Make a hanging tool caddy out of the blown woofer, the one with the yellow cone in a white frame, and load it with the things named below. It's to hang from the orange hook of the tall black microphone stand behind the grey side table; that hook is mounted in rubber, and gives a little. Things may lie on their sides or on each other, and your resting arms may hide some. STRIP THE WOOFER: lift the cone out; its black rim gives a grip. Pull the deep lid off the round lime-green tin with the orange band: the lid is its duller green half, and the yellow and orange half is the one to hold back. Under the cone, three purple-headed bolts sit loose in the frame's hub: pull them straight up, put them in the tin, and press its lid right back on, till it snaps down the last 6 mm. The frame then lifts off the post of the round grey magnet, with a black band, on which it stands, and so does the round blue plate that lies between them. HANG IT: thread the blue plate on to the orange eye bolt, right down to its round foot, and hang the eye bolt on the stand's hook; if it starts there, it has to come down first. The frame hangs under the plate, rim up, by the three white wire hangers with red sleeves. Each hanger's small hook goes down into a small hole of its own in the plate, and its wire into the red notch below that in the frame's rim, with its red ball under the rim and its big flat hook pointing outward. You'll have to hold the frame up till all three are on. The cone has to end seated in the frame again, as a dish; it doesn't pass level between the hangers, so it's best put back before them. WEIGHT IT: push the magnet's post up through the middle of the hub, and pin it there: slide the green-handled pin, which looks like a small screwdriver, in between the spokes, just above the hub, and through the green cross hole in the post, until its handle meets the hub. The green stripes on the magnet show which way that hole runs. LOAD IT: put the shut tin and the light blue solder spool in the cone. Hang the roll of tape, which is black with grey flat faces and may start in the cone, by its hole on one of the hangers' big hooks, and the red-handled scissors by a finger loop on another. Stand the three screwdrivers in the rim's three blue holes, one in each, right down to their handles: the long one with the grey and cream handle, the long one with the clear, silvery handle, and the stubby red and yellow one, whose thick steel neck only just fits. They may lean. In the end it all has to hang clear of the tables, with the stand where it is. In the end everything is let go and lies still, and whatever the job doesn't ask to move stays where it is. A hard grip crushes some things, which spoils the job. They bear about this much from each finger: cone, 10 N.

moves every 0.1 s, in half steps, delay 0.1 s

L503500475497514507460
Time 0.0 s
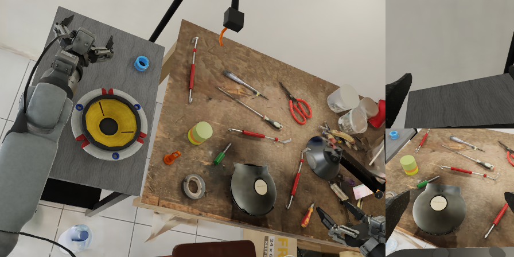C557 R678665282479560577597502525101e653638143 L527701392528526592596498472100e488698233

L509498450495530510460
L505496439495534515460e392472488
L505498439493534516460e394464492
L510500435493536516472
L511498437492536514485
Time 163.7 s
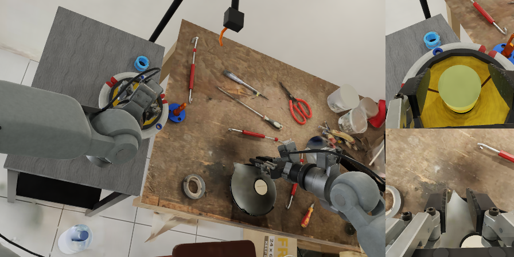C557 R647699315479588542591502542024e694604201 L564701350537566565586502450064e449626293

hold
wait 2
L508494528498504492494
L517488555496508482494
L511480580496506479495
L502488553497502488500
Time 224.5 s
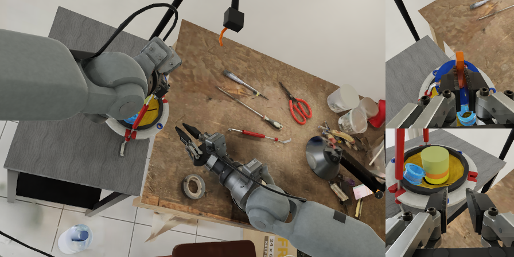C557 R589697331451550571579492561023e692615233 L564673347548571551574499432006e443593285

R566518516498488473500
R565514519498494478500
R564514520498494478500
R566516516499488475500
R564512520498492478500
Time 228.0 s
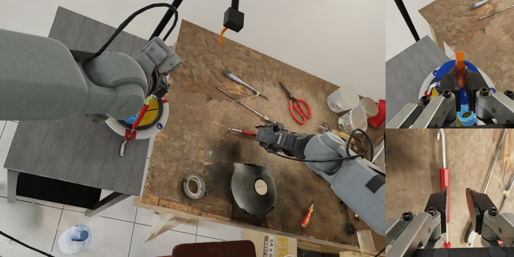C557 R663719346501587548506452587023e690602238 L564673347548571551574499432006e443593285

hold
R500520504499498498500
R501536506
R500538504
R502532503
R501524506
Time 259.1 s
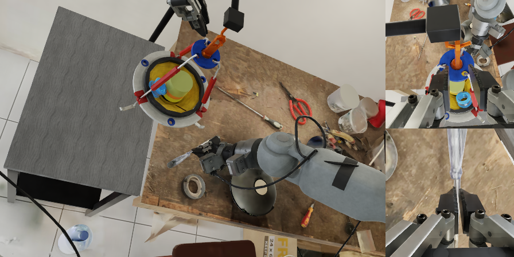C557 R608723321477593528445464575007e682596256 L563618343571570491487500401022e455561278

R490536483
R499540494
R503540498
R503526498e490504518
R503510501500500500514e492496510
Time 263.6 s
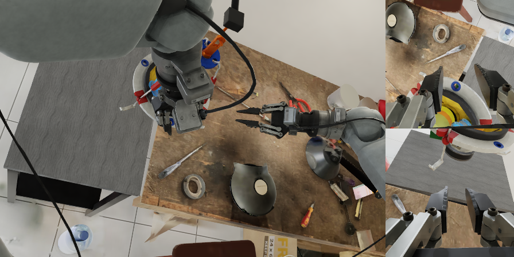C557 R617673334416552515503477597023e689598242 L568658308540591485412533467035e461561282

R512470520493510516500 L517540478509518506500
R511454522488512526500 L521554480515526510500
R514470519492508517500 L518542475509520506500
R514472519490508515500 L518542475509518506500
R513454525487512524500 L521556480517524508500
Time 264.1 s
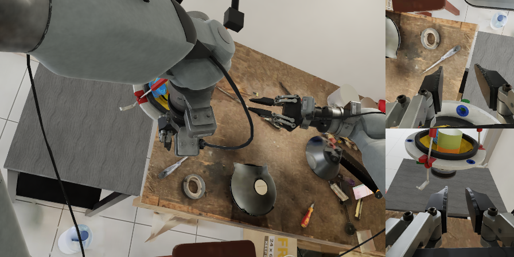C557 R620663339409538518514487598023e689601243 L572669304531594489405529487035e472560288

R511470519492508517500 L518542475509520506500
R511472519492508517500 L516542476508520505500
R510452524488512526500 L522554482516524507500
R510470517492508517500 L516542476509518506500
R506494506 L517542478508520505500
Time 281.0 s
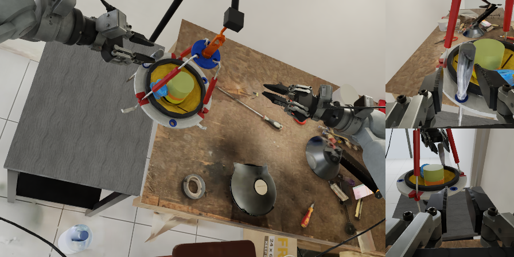C557 R623652344405521523524501597023e689605244 L555662354595529513514500401035e431620273

hold
hold
L479494496
L458486493
L450458495
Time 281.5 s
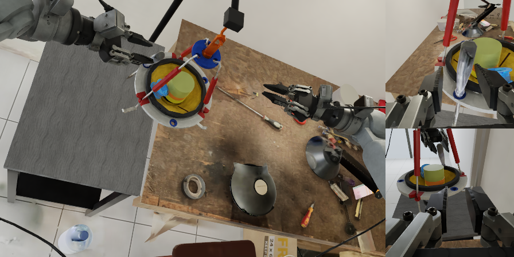C557 R623652344405521523524501597023e689605244 L553662353595529513513500401036e430620272

L458432497
L463404497
L465392496
L466386497
L467386496
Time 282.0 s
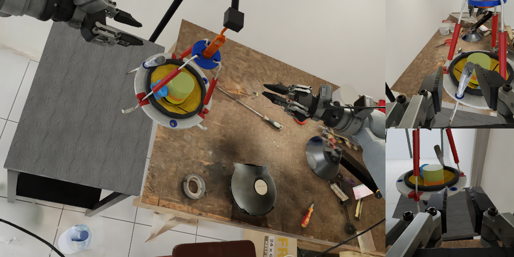C557 R623652344405521523524501597023e689605244 L542644352595529513514499401036e426615265

L480430498
L494470501
hold
hold
R525516506495514499500
R551532514486528497500
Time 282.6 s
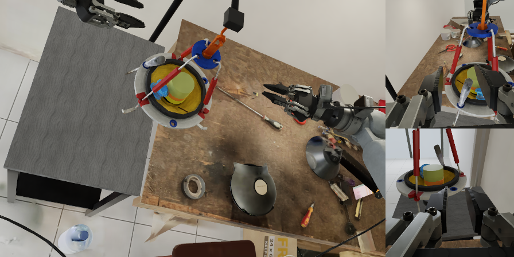C557 R624653345406522525526502597023e689605243 L539632352595529513514500401036e424613262

R540526504489520497500
R535522504492518498500
R547530511486526497500
R539526507489520497500
R534522505490520499500
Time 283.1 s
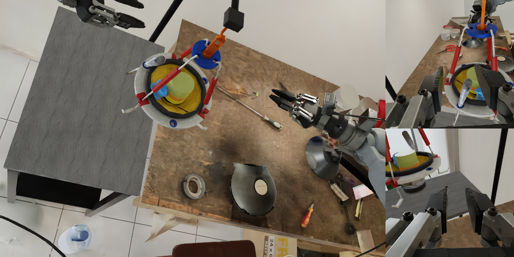C557 R636661348414528543547511588023e692606233 L539632351595529513514500401036e424613262

R545528512486528497500
R537524503490520499500
R534522505492518498500
R548532513486526497500
R536522506490518499500
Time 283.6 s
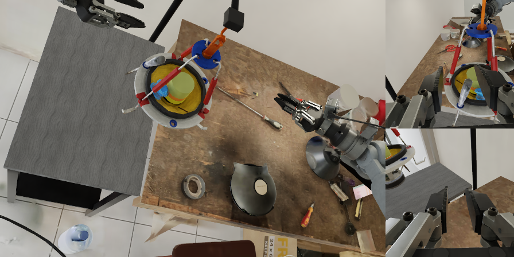C557 R647667351425535556564518575023e694606226 L539632351595529513514500401036e424613262

R534522505490518499500
R549530512486528497500
R536522506492520498500
R532522506492518498500
R548530513486528497500
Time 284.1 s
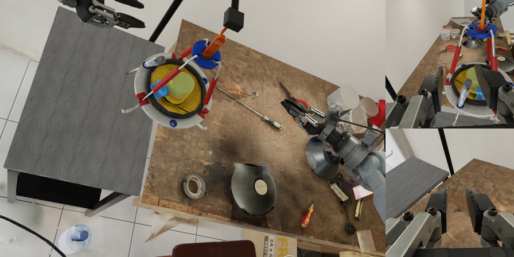C557 R658674353438542566578522558023e694608220 L539632351595529513514500401036e424613262

R536522506490520499500
R531520505490518499500
R549532512486526497500
R535522507492518498500
R534524505490520499500
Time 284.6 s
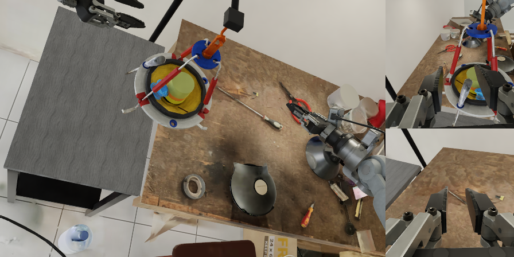C557 R670681356455551573589525537023e695608217 L539632351595529513514500401036e424613262

R550532509485528498500
R532522506492518498500
R534520510492518498500
R549532512486528497500
R533524508489518497500
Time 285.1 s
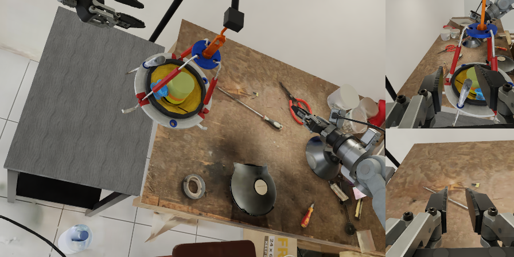C557 R682688358472559575595526515023e695608217 L539632351595529513514500401036e424613262

R530524507489518497500
R551534511486528497500
R535524507492518498500
R536524509489518497500
R554534512486528497500
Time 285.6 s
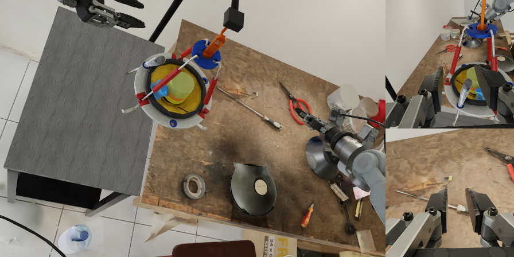C557 R692695360488568573597525493023e694607221 L539632351595529513514500401036e424613262

R535522511491518496500
R537524508489518497500
R554532512486528497500
R537522510491520496500
R538524509491520496500
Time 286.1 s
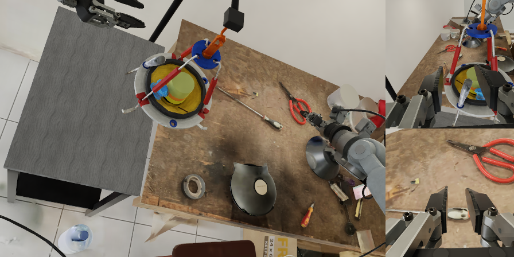C557 R704702362505575566593520470023e693606230 L539632351595529513514500401036e424613262

R556534511486528497500
R538522512491518496500
R541522510491520496500
R557534510486530497500
R538522512491518496500
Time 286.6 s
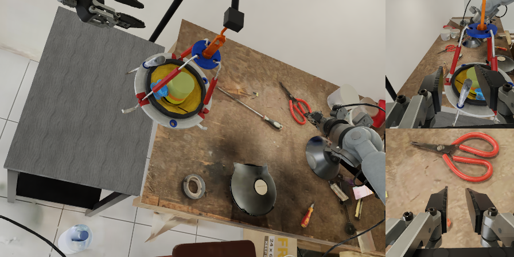C557 R715710364519581555585514449023e690606241 L539632351595529513514500401036e424613262

R537518510491516496500
R545526505489522497500
R541522513491520496500
R527512507493512497500
R524510504495510499500
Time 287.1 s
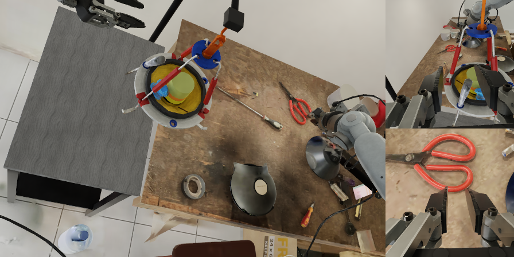C557 R724715366530585544575507435023e685609253 L539632351595529513514500401036e424613262

R522512505495512499500
R520512506496510498500
R516510504496508498500
R515508502497506499500
R510506505497506499500
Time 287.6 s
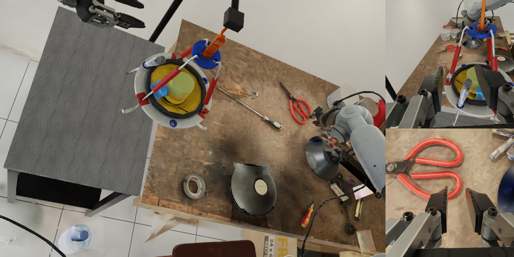C557 R729718367534586537570504428023e681611259 L539632351595529513514500401036e424613262

R509504504
R507504503497504499500
R508506502
R508506505497504499500e495520508
R504504502e498518501
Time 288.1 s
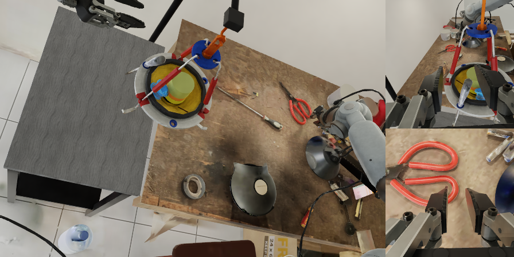C557 R732719367536587534567501426023e679613262 L539632351595529513514500401036e424613262

R498502504
R498500501
hold
hold
R503520505
R507536508
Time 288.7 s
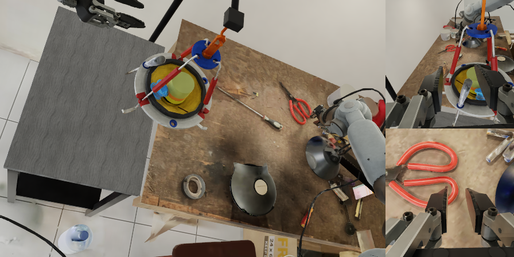C557 R732720368536587533566501425023e679616263 L539632351595529513514500401036e424613262

R507538503500498500500
R507530503
R508524502
R502520503
R502514503
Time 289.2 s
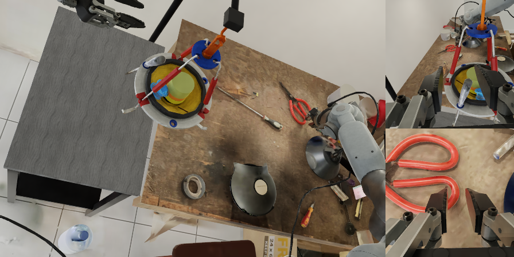C557 R734728369536587534567501425023e676621266 L539632351595529513514500401036e424613262

R502512503
R499510503
R499510503
R499510503
R499510503
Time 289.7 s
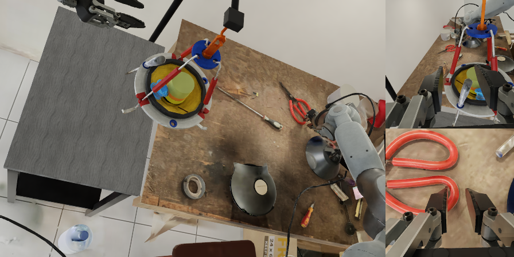C557 R734730369536587534567501425023e675623268 L539632351595529513514500401036e424613262

R499510503
R498506504500500500477
R498502504500500500477
R499500503500500500486e503508493
R498500501501500502488e503508493
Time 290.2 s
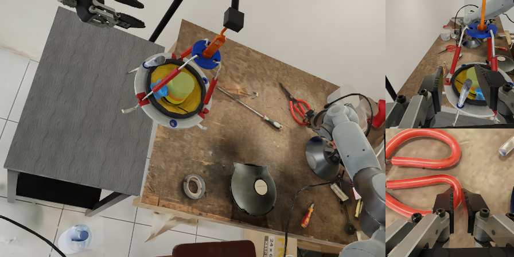C557 R734732369537587533567501426013e674625268 L539632351595529513514500401036e424613262

R497502502502500503488
R500500500500500500488
hold
hold
hold
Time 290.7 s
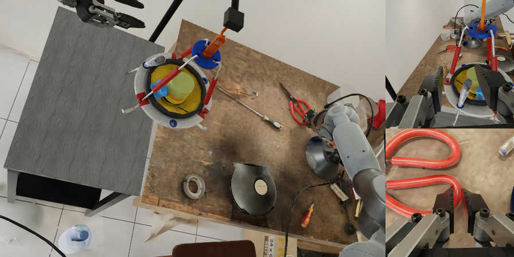C557 R735732369536587534567501425013e674625268 L539632351595529513514500401036e424613262

hold
R496490500500502500490
R495478499500506500490
R486480497503516501490
R480488494503524501490
R467498492501524502490
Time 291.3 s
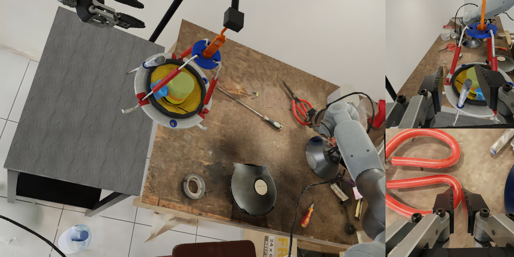C557 R734729368540587530560501420013e675624267 L539632351595529513514500401036e424613262

R466498495501526502490
R468498494501526502490e496520500
R468498494500526500490e496526500
R466502490502528503490
R467502492502528503490
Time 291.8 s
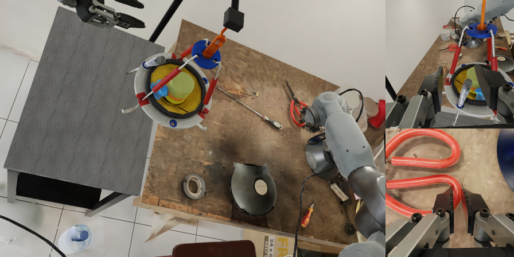C557 R727729364546587519538500407013e674627268 L539632351595529513514500401036e424613262

R470500493501528502490
R471500492500528500490e482530513
R475498490500528500490e483534510
R470504490502530503490
R476504491503526501490
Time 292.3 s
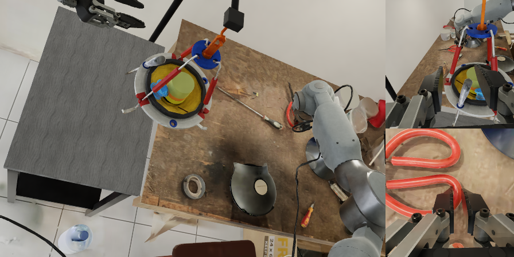C557 R719729361549587507513500401013e669632271 L539632351595529513514500401036e424613262

R479504492502524499490
R489512493500514500490
R496520498e484530505
R503514498500502500514e492526498
R498510497499504503512
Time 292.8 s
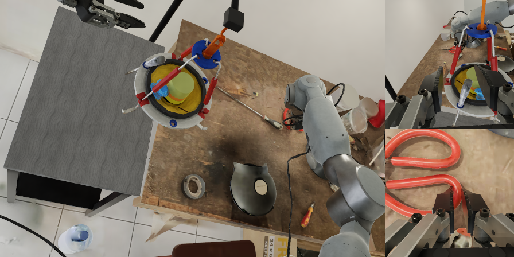C557 R716731359550587501500501400013e665635275 L539632351595529513514500401036e424613262

R497500502501502502509
hold
hold
hold
hold
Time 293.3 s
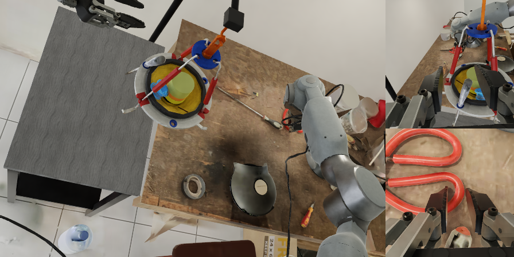C557 R715732359549587500499501400023e665637274 L539632351595529513514500401036e424613262

R497478499
R493456500
R494456509502488499526
R496470512503476498526
R500486507504470495518
R501490509504468495505
